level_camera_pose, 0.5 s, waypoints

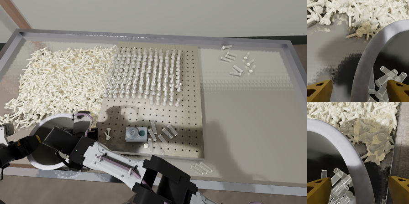R -289 639 209, -35 72 59, 93 32 16, 60. L -484 637 169, 15 71 69, 92 -35 16, 59. Camera 701, 0 88 47, 100 0 0
R428660302465572559593532516060 L379659292515571569592465516059

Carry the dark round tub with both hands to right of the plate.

R428661302465572559593532516060 L380660293516572568592464516060
